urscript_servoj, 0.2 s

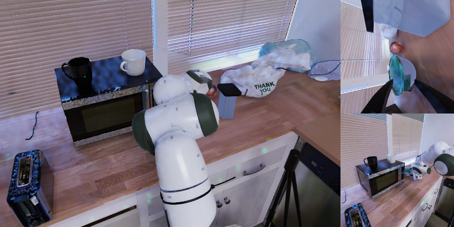R joints 1 38 -32 -95 145 160 4, 729 -381 75, 84 -32 -43, -40 16 -90, 62. Camera -191 181 848, 71 -34 -62, -43 -90 0
servoj([0.0214, 0.6564, -0.5517, -1.6539, 2.5239, 2.7933, 0.0773])
rq_move(68)

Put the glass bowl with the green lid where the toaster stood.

servoj([0.0141, 0.7003, -0.5525, -1.6050, 2.5324, 2.8045, 0.0854])
rq_move(67)
